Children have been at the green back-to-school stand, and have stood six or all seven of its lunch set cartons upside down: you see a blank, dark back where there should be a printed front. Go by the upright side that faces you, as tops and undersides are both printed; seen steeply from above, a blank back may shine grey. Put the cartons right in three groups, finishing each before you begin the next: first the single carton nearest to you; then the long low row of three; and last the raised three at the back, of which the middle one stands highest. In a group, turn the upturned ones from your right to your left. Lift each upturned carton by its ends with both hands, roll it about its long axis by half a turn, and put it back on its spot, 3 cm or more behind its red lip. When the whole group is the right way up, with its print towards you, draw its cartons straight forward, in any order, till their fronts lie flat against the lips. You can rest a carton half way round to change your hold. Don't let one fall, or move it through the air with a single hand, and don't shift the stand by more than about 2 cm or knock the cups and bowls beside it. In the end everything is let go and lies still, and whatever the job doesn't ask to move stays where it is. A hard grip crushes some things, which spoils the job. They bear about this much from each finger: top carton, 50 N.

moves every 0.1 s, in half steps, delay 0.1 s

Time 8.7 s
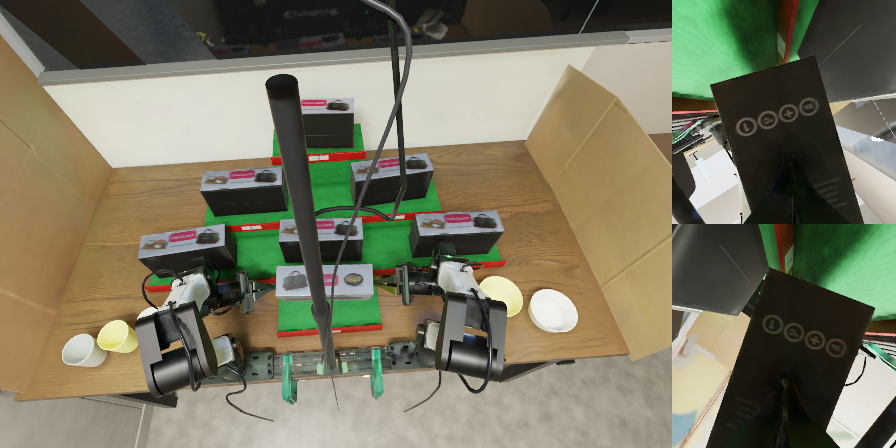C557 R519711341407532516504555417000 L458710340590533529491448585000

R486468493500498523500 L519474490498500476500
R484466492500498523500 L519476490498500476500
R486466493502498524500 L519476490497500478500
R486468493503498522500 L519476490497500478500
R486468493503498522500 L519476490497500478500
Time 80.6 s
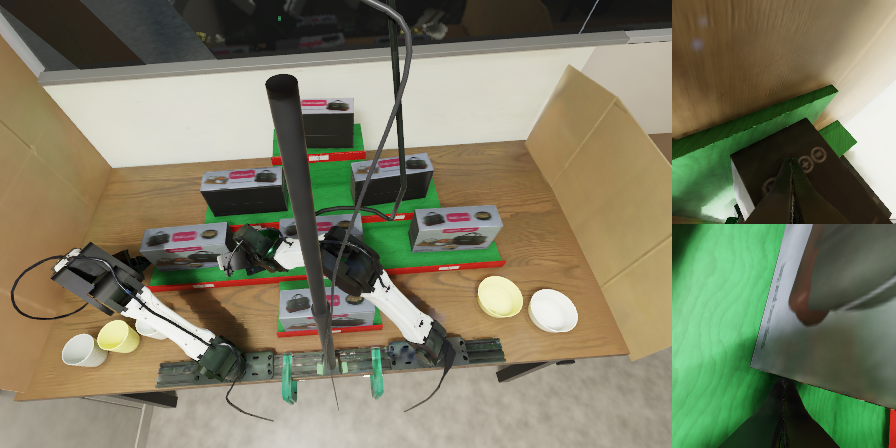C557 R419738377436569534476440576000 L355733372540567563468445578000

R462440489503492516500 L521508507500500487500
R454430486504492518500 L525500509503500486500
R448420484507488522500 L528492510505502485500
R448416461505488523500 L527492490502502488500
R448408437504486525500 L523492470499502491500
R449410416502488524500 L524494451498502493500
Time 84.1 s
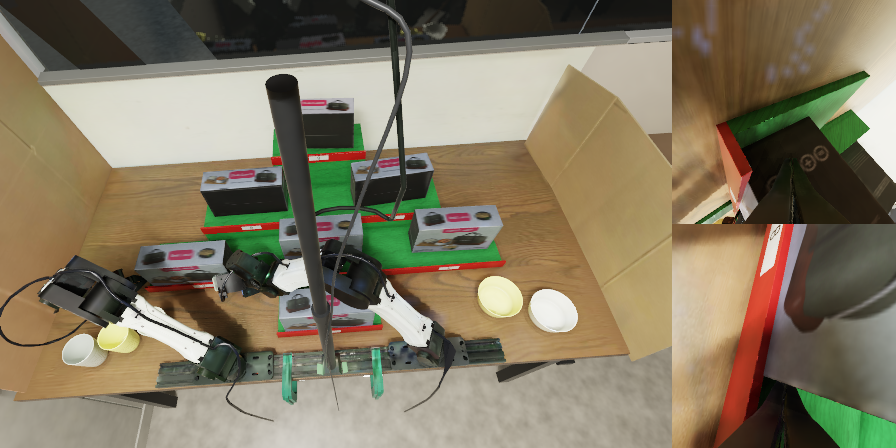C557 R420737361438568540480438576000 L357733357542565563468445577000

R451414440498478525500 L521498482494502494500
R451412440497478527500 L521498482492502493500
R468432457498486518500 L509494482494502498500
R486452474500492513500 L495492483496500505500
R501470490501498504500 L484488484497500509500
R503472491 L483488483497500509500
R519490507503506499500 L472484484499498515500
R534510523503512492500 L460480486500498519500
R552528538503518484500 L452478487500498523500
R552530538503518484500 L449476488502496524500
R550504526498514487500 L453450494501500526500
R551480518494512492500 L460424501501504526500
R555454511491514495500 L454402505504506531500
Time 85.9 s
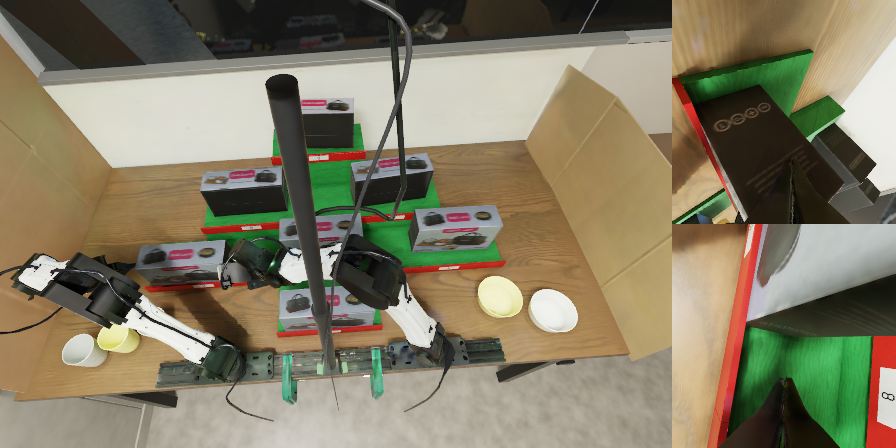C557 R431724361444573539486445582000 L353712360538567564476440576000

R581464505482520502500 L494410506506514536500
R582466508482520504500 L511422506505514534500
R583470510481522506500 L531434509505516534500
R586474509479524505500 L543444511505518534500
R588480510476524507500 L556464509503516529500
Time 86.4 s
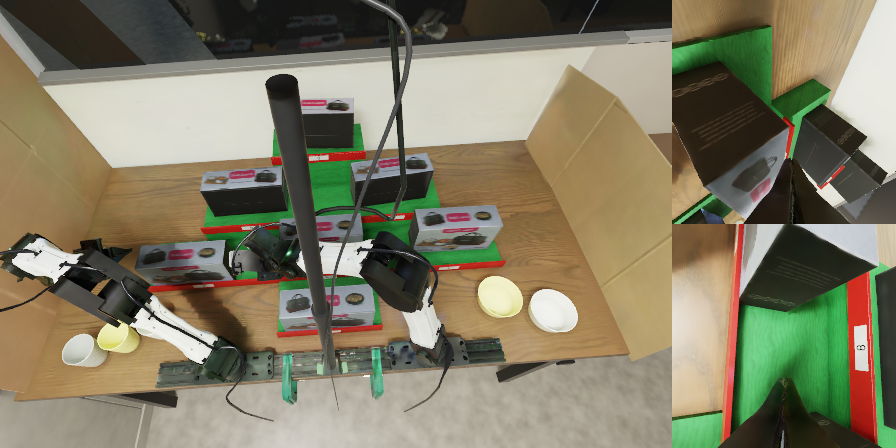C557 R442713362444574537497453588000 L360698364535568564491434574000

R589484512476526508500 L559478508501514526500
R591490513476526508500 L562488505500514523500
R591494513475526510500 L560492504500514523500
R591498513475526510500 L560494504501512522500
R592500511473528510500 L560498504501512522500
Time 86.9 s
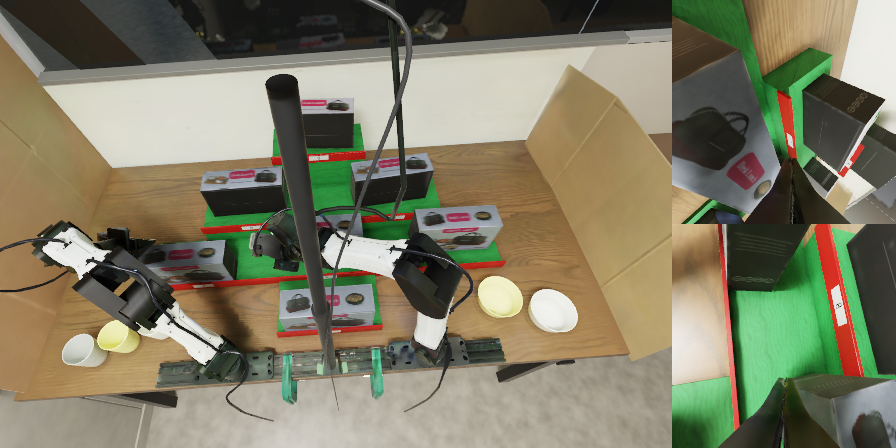C557 R456706365441572536515466593000 L377696368537569562509431572000

R592504511473528510500 L560500504502512520500
R592506511473528510500 L559500506502512520500
R592508511473528510500 L559502508502510518500
R590510509471526509500 L559504508502510518500
R590512509473526510500 L559504508502510518500
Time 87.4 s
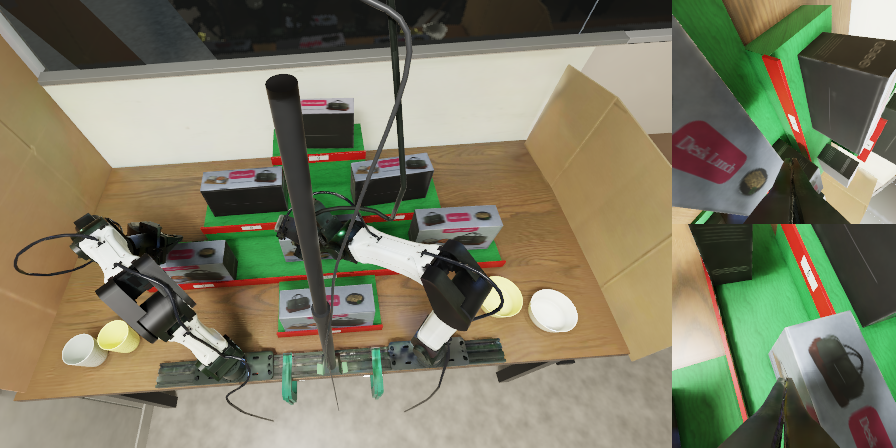C557 R470702369440571537534481592000 L395696371540569560523429567000

R588516508473528510500 L557504507502510518500
R587518505473528512500 L556504509502510518500
R587518505471528511500 L556506509502510518500
R587520505471528511500 L555506511503510516500
R585520505471528511500 L554506510503510516500
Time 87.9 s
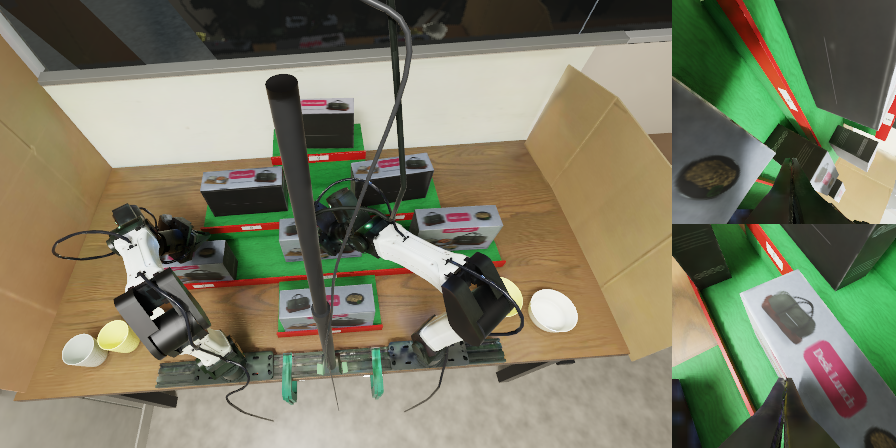C557 R485699373439570538551497586000 L413698373544570557537428559000

R583522504471528511500 L553506512505510517500
R583524504471530511500 L555506513505510517500
R583526504471530511500 L554506515505508517500
R582526501470530513500 L552504516505508515500
R582528501470532513500 L552504516505508515500
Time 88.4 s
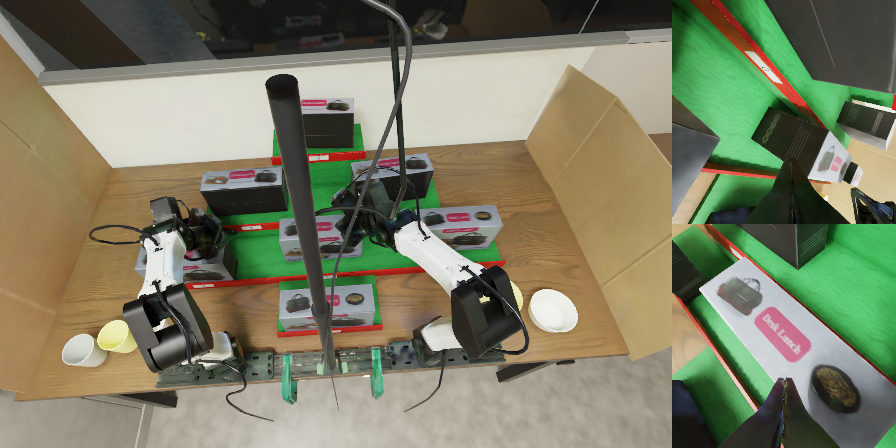C557 R500698378440569541566514574000 L430700375549570553549428550000

R580530501470532513500 L551506518507506515500
R555530494478522509500 L524502515506500513500
R547538493476518508500 L519502513505498510500
R545542493476518508500 L517502517505500510500
R551546495474520508500 L524502515506502508500
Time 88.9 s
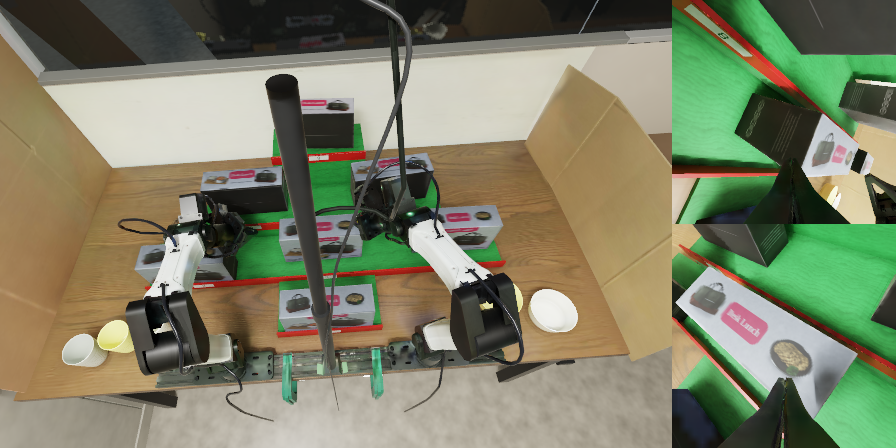C557 R510698381441568543575527560000 L443701376552570549555428543000

R537548490477514505500 L505500515506498508500
R531546490479512505500 L502502513506496508500
R529544491479510505500 L501500515505496510500
R528544493481510506500 L503500516505496510500
R525544494481510506500 L498500516506496508500
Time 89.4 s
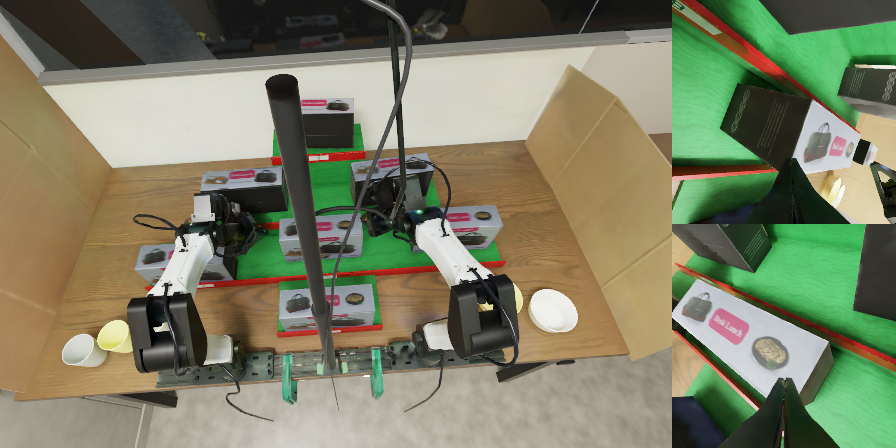C557 R515698382440567544577534553000 L449702377555569547557428539000

R524542493483508505500 L496500518506494508500
R524542493483508505500 L495502515506496508500
R524540493485508505500 L496502518506496508500
R524540493485508505500 L494504517506496508500
R519542490456538523500 L490504518504494508500
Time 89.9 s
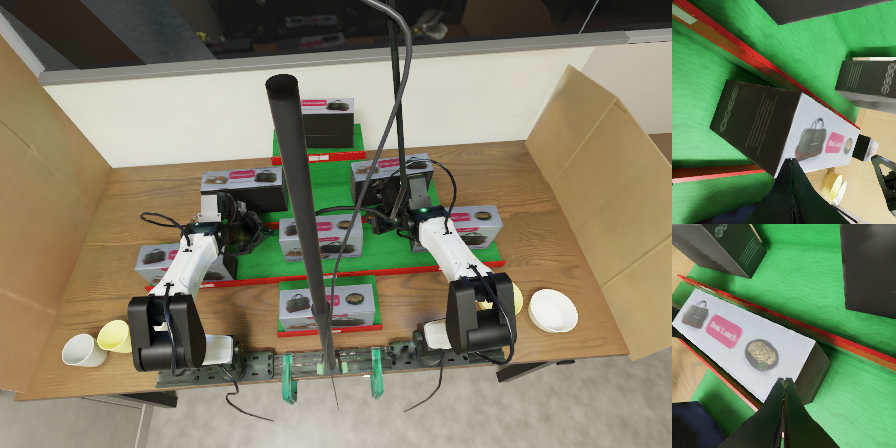C557 R517698384438565545577539550000 L453701377556568547558427536000

R515544488426568542500 L484504516503492510500
R513542488403590557500 L481504517503492510500
R514542486392602566500 L479504516504492508500
R513542488415578548500 L479502516504492508500
R515540488443550529500 L479504516504492508500
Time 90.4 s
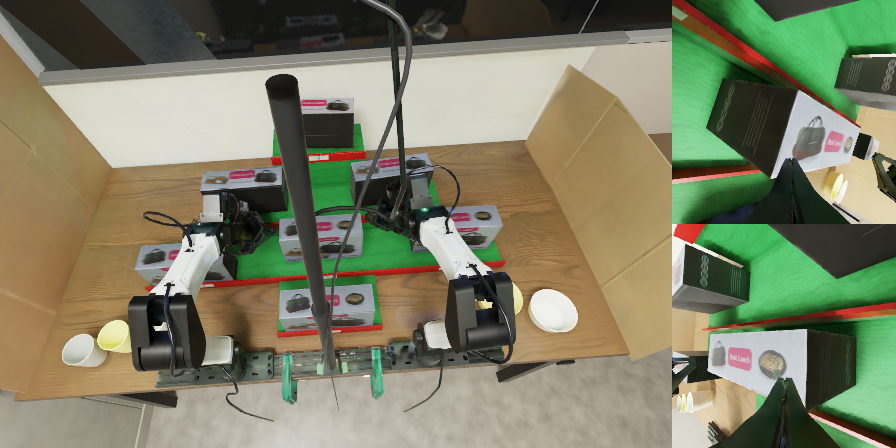C557 R517698384437565544568572491000 L453702377555569547559428536000

R517540489466526511500 L482504515502492507500
R517540489477516505500 L486502510501494504500
R517540489483510500500 L491500507
R515540488485508499500 L494496504
R512534489491504497500 L496496505
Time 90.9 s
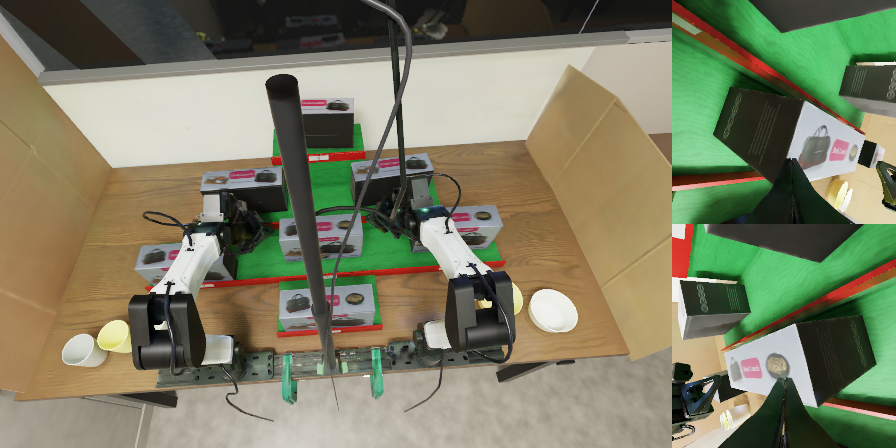C557 R517701383438566542562574475000 L452703378552570548560429537000

R508522494494502498500 L496494505
R507510498 L497496503
R504506499 L499494504
L499494504
L499494502
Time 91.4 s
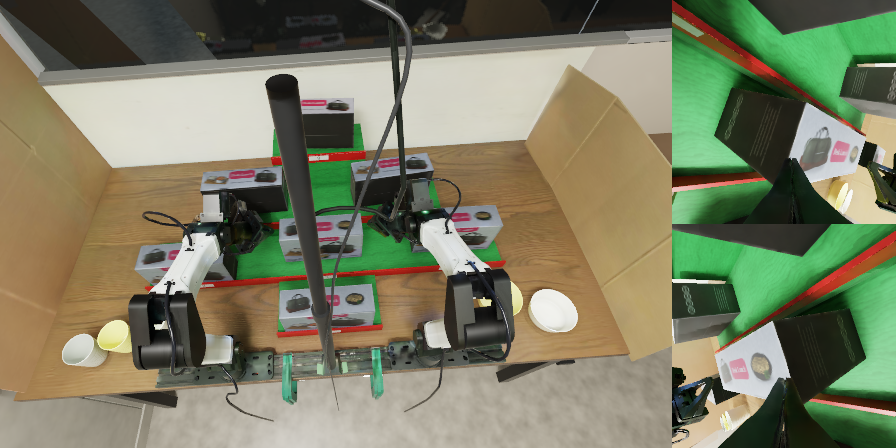C557 R518703382439567541562574472000 L451703378552570549560430538000

L501494503
L501494503
L501494503
L501494503
L501494503
L501496503
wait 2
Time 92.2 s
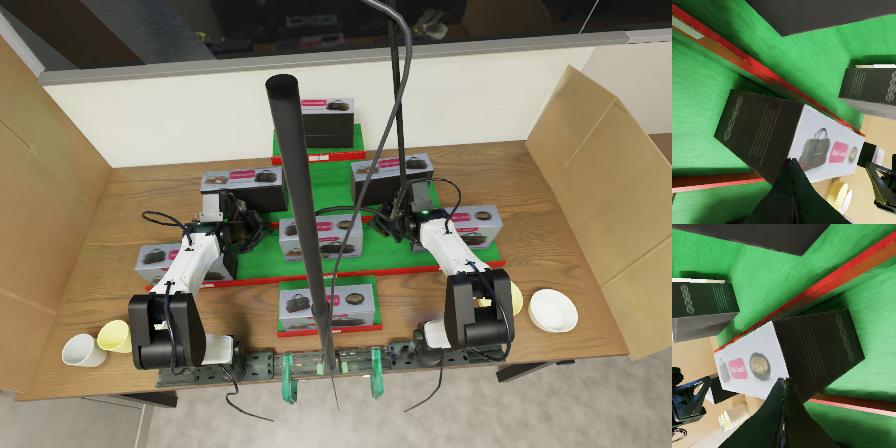C557 R518703382439568541562573472000 L451702379552570549560429537000

hold
R496526501 L505526498
R490552499499500497500 L508556496497500501500
R491578497 L510592484490500503500
R491586497495502496500 L509620474482498504500
R489586496 L507622473483498505500
R489586496494502498500 L507620475485498505500
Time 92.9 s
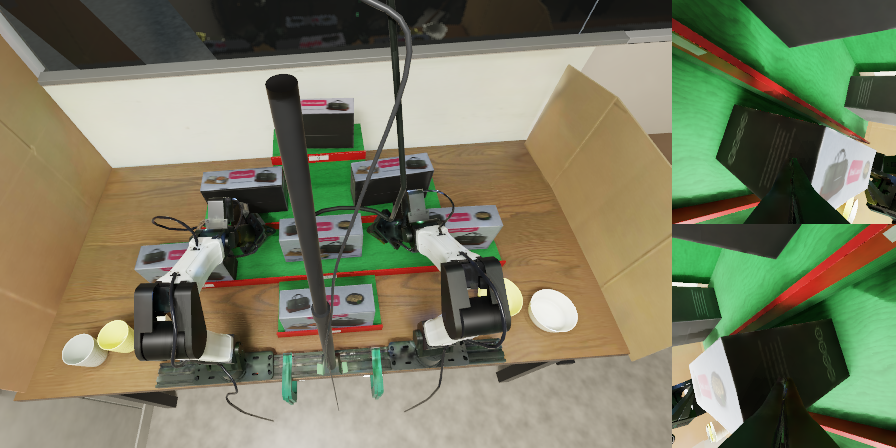C557 R519716383440568543563573474000 L451711382551568553560428534000

R489584496494502498500 L506616472485498505500
R489582494494502498500 L506614470485498505500
R489570494494502500500 L507600468485498505500
R489560494494502500500 L508590467485498505500
R470520487495492509500 L525550464489508496500
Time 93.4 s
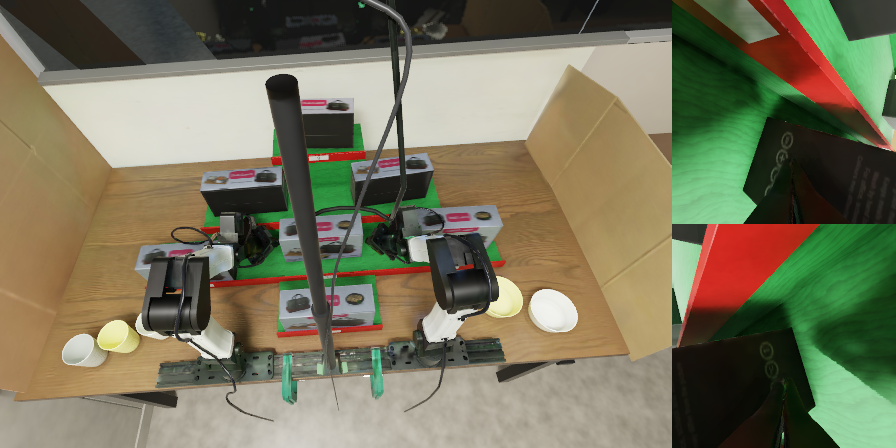C557 R518734384442569544564571472000 L452729383549569553561429536000

R452486481498484516500 L544518460492518487500
R435460479501476526500 L561494460497526480500
R428448477502470530500 L572482459499532474500
R436454454501472528500 L571486438498530476500
R437458431499474527500 L570492415495530477500
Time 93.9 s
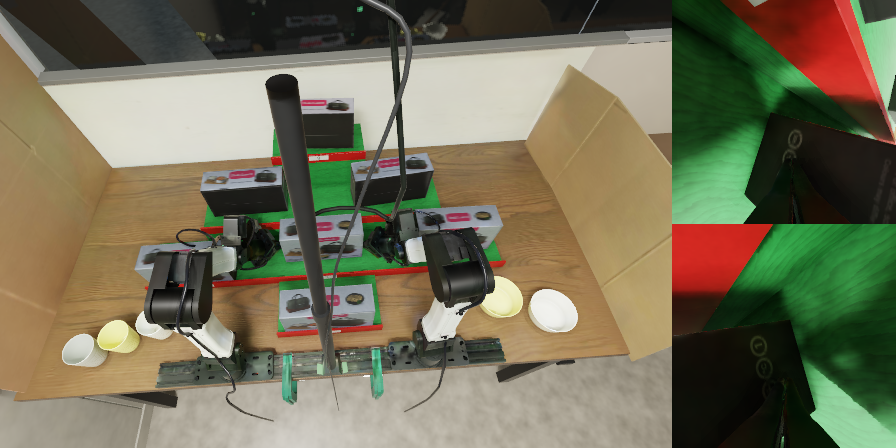C557 R516734382439568541563573474000 L454730382552568551559428535000

R441460415497474527500 L568492397493528476500
R440460417497474527500 L567494394493528478500
R440458430500474525500 L566494404493528478500
R440456447500476525500 L564494421493528478500
R441456452500476525500 L564492427493528478500
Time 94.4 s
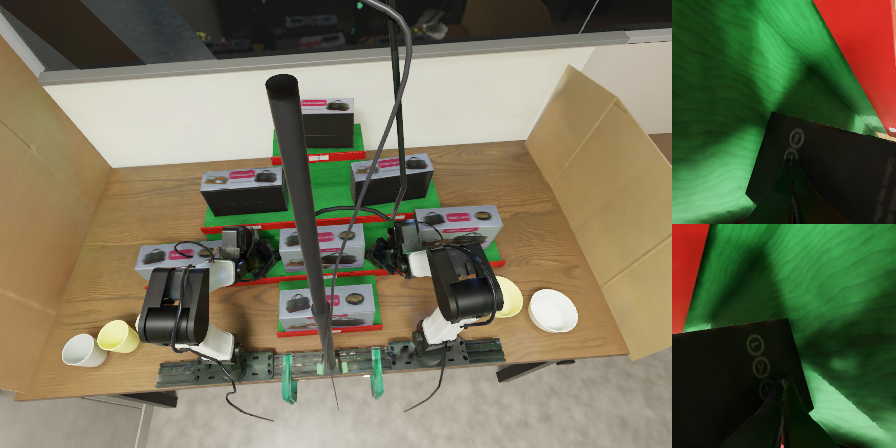C557 R517735372439568541563573473000 L455730373553568551560428535000

R441458452500476525500 L562492426493526478500
R441458452500474525500 L562494426493526478500
R440458453499474527500 L561494430493526478500
R442458454499474527500 L560494432493528478500
R441458452499474527500 L560494432493528478500
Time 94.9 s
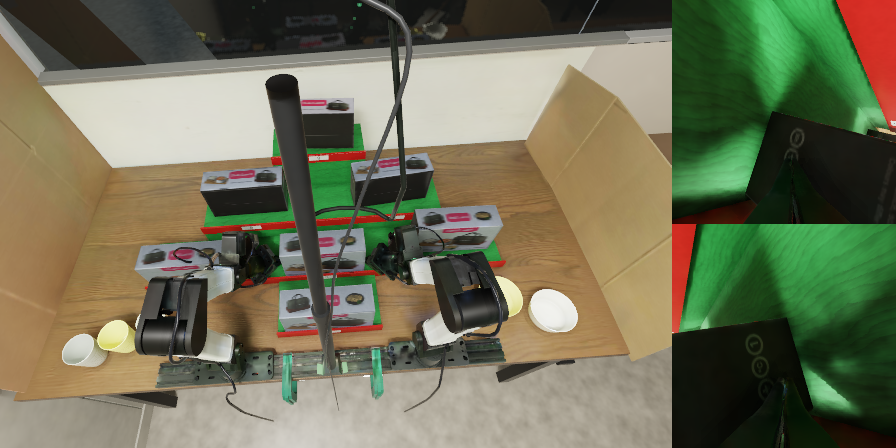C557 R517735368439568541563572473000 L455730369553568551560428535000

R442460454499474527500 L560494432493528478500
R441460458497474527500 L559494436493526478500
R442460460497474527500 L559494440493526478500
R441462462497474527500 L559494440493526478500
R441462464497474527500 L559496442493528478500
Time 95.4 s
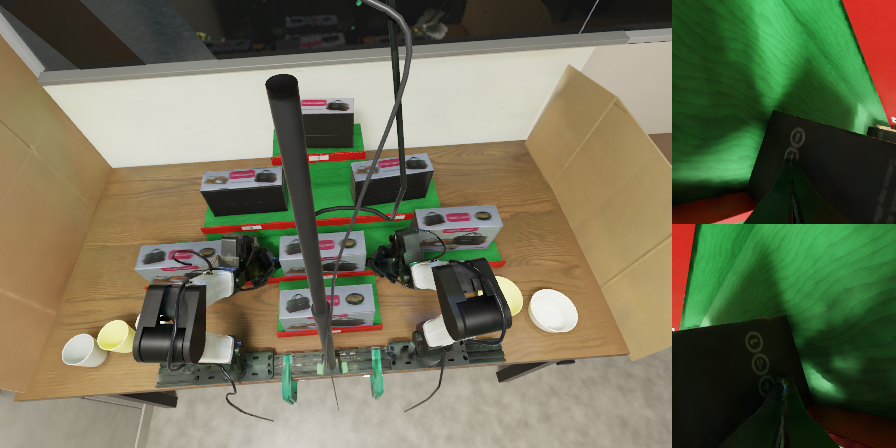C557 R517734367439568541563573473000 L455730367552568551560428535000

R441462464497474527500 L559496442493528478500
R441462464497474527500 L559496442491528478500
R441462464497474527500 L558496444491528478500
R441462464498474525500 L558496444493528478500
R441464464498474525500 L558496444493528478500
R441462464497474527500 L558496444491528478500
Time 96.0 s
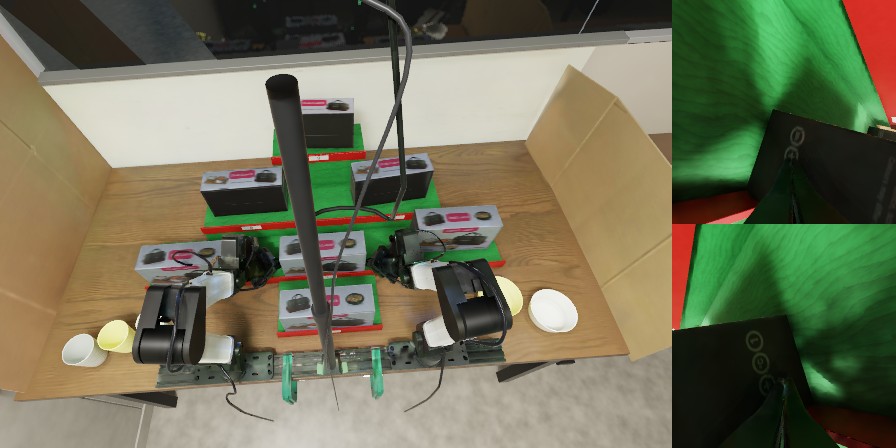C557 R517734367440568542563573473000 L455730367552568551560428535000

R441464464497472527500 L558496444491528478500
R441464464497472527500 L560496445493528476500
R462474476498482518500 L535498460495518485500
R485486488499494508500 L514502473496506494500
R504496499500502500500 L493506489497498503500
R526506511501512490500 L471508503499488510500
R517482517509504486500 L480484510504492512500
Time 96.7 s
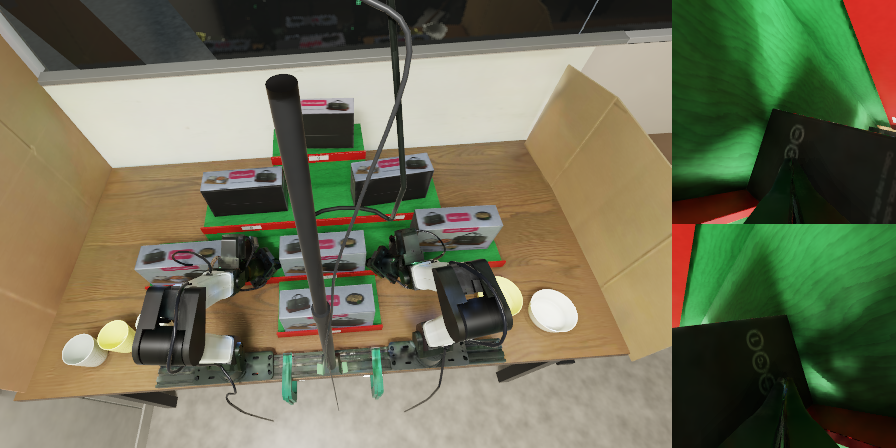C557 R518735367441569542564572472000 L455730367552569551560428536000

R509456522514496484500 L487456519508496513500
R509424529521490482500 L491426518511496512500
R514402539528488480500 L491414514512496513500
R521394541528486480500 L489414507511494512500
R527394539528488482500 L490416505509494512500
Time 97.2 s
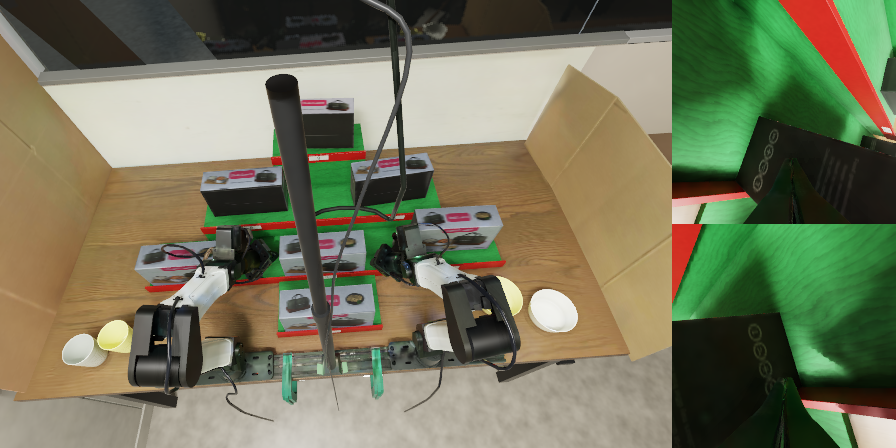C557 R522728366449576540574563475000 L452718369545571555562431538000

R530396534524488485500 L494418506507494511500
R532398530523488489500 L495416507507492511500
R538402530522492493500 L510422508504494508500
R541406529518494496500 L520426509500494506500
R546414527515496499500 L541442510501498504500
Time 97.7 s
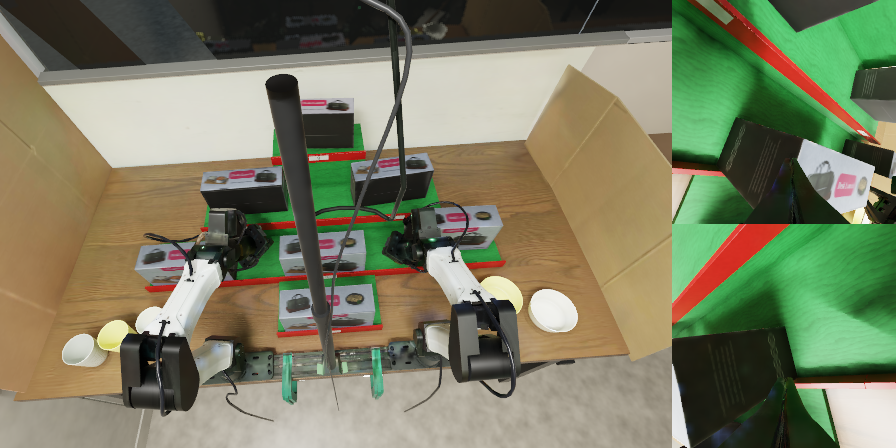C557 R531717368455579541579557478000 L452702371541572557564433538000

R549420528515498501500 L554456515501500503500
R552426527514500503500 L566480513497502501500
R552430527513500505500 L568494511494502500500
R554436528513502507500 L573500511494502500500
R554440528514502507500 L574500511496500499500
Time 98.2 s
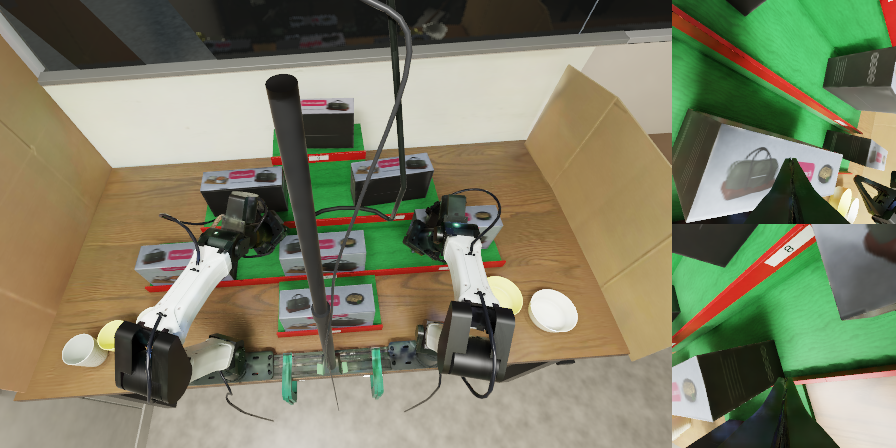C557 R546707371458579545578556472000 L467693374545571555565432534000

R556444526514502507500 L574502511498500499500
R556446526514502507500 L574504511498498499500
R558448529514500507500 L574506511498498499500
R560450530514500507500 L574508511496498499500
R561452532514500507500 L574510511
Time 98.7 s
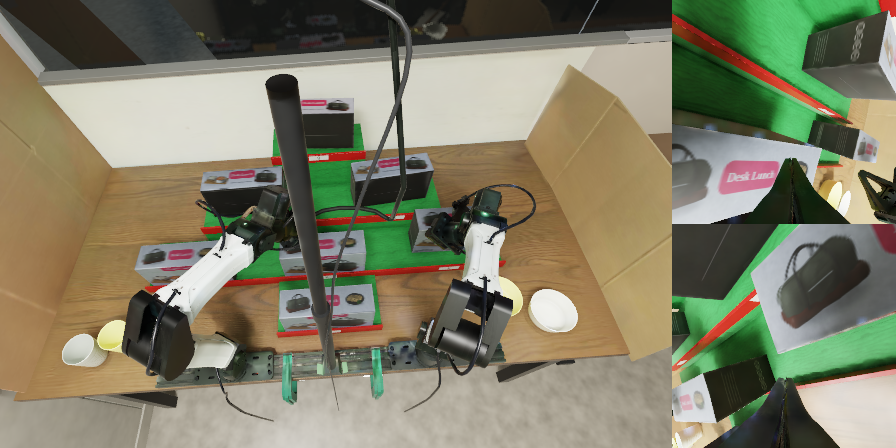C557 R561702373459577549573560467000 L485693376549570552565431532000

R561454532514500507500 L574510511498496499500
R563458533514500507500 L575512510498496499500
R563460531514500507500 L575512510498496499500
R565462531514500507500 L577512510
R565462531514498507500 L577514510498496499500
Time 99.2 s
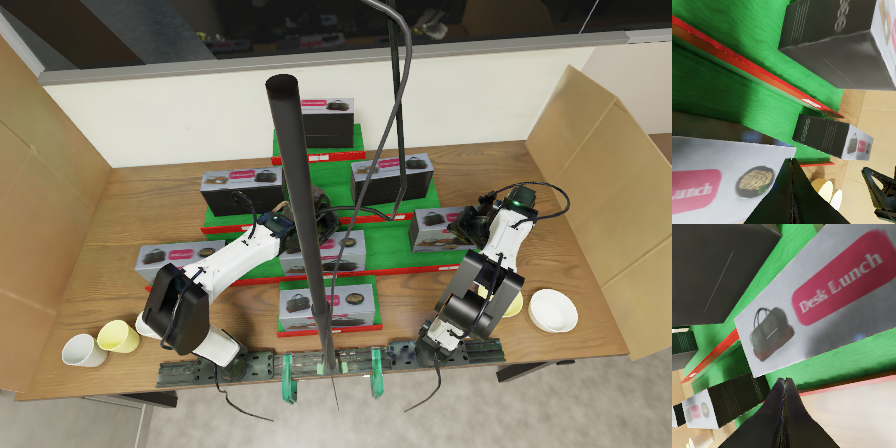C557 R576700377458575552568564463000 L502695379551570550564430532000

R567466532514498507500 L575514510
R567468532514500507500 L575514510498496499500
R567468532514500507500 L578514508
R569470533514500507500 L578514508500496500500
R571472533514500507500 L578518506498496499500
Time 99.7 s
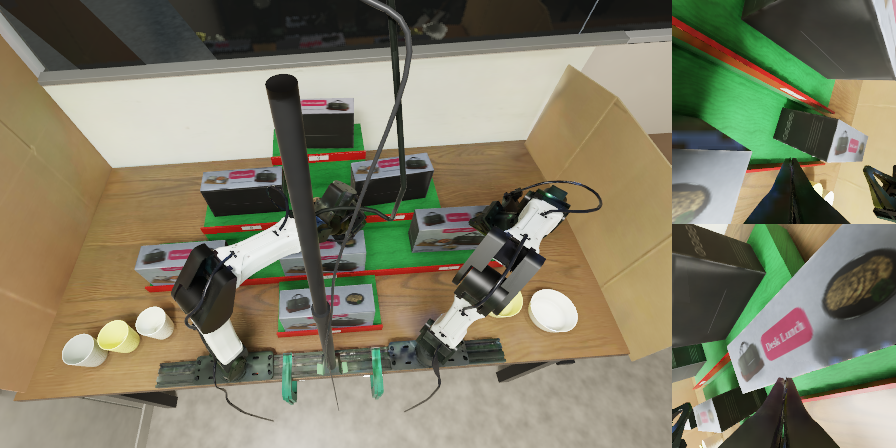C557 R591699380456572554562568461000 L519697381553569549562429533000

R570476531514500509500 L576522506
R570478531514500509500 L579522505
R572480532514502509500 L579522505499496502500
R566486530512502508500 L573520504
R556490526510500508500 L559520506497496501500
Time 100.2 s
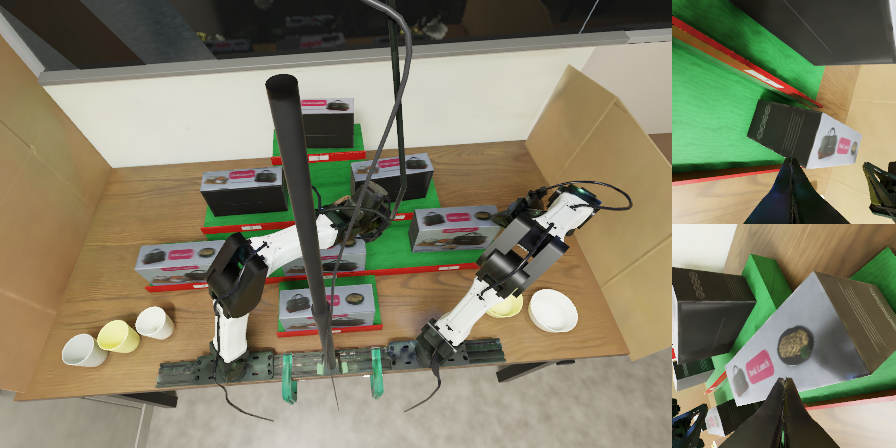C557 R606700383453568556556572460000 L536699384555568548560427533000

R544490524508500507500 L547520504
R529486521509500505500 L528518499
R523486519509500503500 L525518496499496504500
R521486518509500505500 L525516496501496504500
R523490519509500505500 L527518497500498506500
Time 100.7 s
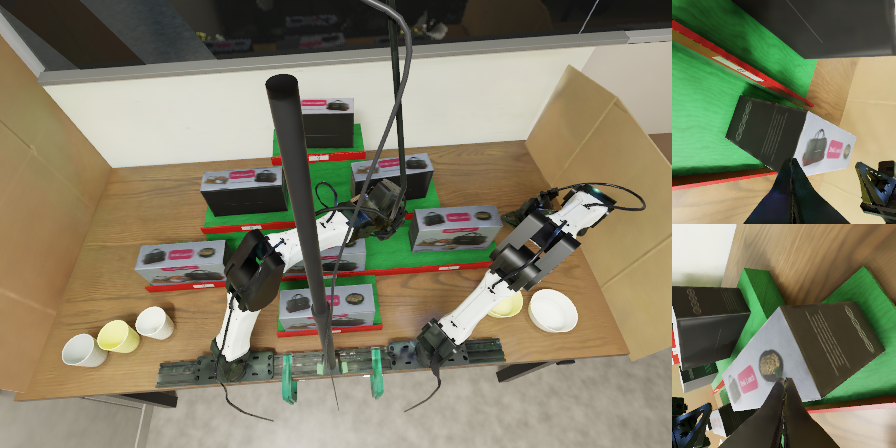C557 R612702385450567556554574459000 L543699386556567549558426535000

R519492517509500505500 L521520495500498506500
R517490517509500505500 L518520496500498506500
R517488517509500503500 L519520494498498506500
R517488517509502503500 L519518494
R516488516507502505500 L519520494
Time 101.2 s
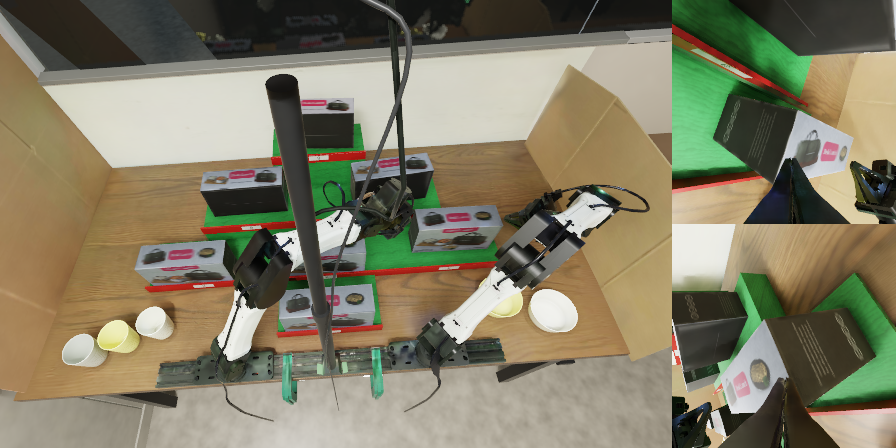C557 R616705386449565556552575459000 L548699387556567549558426535000

R511486517507502505500 L513520492
R507484515508500503500 L508520490500498506500
R505482515508500501500 L503520491500498506500
R505480515508500501500 L501520490500498506500
R504482514508502501500 L501520490500500506500
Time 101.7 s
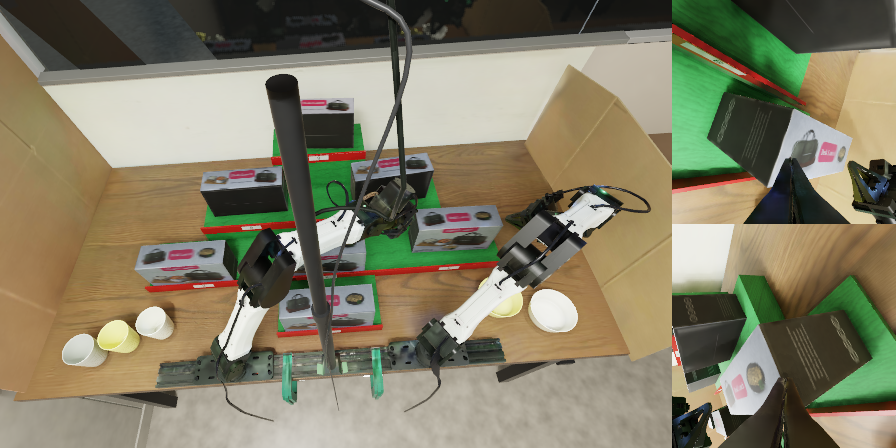C557 R616705386448565555551575459000 L549699387556567549557426535000

R504482514508502501500 L501520490500500506500
R502486511508502503500 L501518492500500506500
R501488509 L500518494
R502494505 L497514497
L496508499
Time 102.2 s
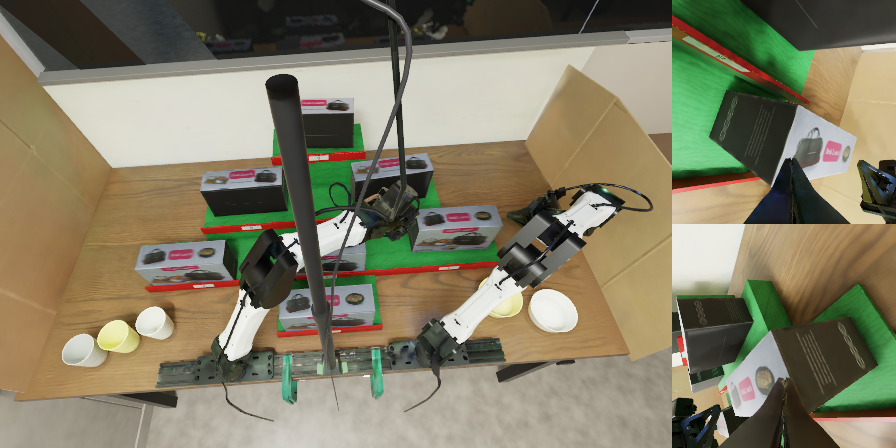C557 R617703387448563558550577462000 L550701386554568549559427535000

L496506499
L496504499
L498504499
L498504499
L498504499
hold
L498504499
L498504499
L499504497
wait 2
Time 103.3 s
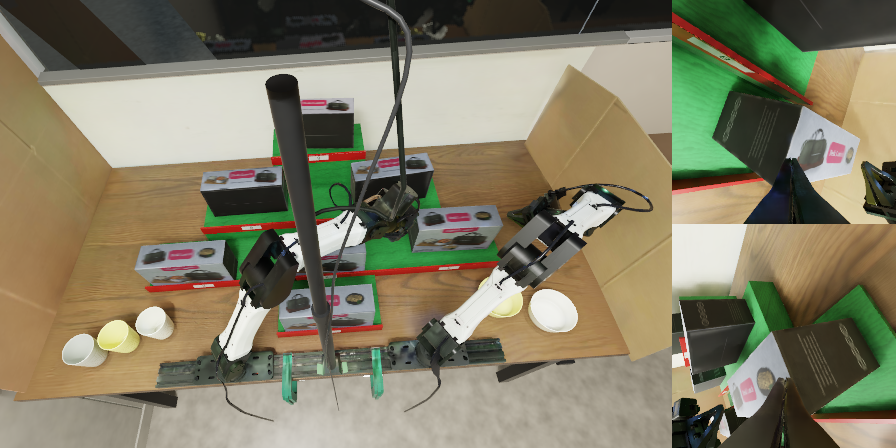C557 R617703387448562558550578461000 L549702386554569549559428536000

hold
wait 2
R496514499 L499524497499500502500
R492528497498498499500 L495550496498500506500
R489554494496498501500 L497570497498498506500
R482576491493496502500 L503576499
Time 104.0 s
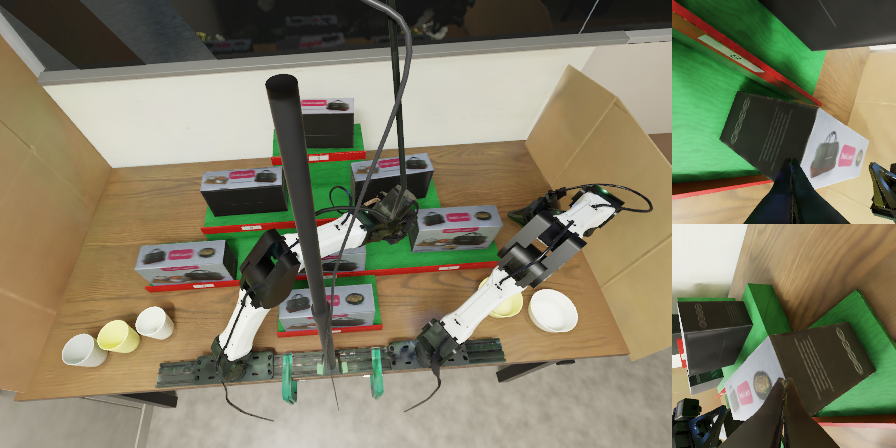C557 R618706388449562559551577462000 L549707385553569549560429536000

R480588491493496502500 L503582499
R475594491490494503500 L502582501
R476594489490494503500 L501582503498498506500
R476594489493496502500 L503582503498496506500
R476588489494494500500 L503580503
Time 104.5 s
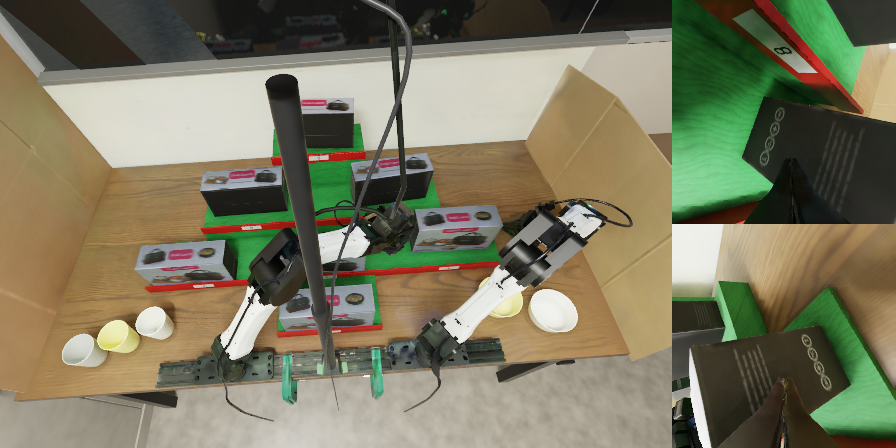C557 R618722388450564559553576462000 L549723386552571549561430537000

R474582489493494502500 L501578503
R474574491493494502500 L499568502
R474566491496494501500 L499558502
R468540493497494503500 L511520498501500498500
R463518497496494505500 L524486493501504492500
